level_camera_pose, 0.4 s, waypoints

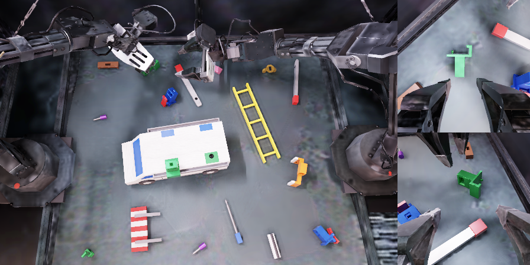R -49 753 492, -93 37 8, 8 -2 100, 68. L -167 748 484, 20 95 25, 79 0 -62, 37. Camera 822, 1 94 34, 100 -1 0
R488688373407537508508498600068 L458687371520595525579500438037

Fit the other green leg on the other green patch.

R488690375408538510510499600068 L461700376521595525576500435037
